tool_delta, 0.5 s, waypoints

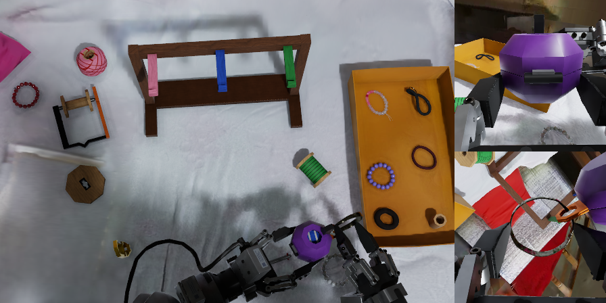R 211 1065 215, -42 9 90, -69 -67 -26, 61. L 141 1063 186, 89 8 45, 46 -9 -89, 64. Camera 1229, 0 95 32, 100 0 0

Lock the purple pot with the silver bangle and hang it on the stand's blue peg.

R480521503500500500459 L500500500500500500498
